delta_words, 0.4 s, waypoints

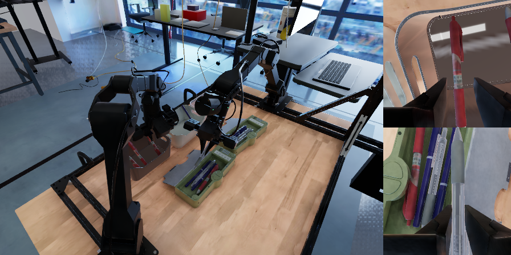R 45 535 511, -28 90 -33, -88 -11 46, 10. L -143 534 585, -6 100 6, -77 0 -64, 22. Camera 629, 0 64 77, 100 0 0

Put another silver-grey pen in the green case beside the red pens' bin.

R right 1 down 3 near 17 tipnear 5 cw 9 tipright 3 close 10 L right 0 open 1
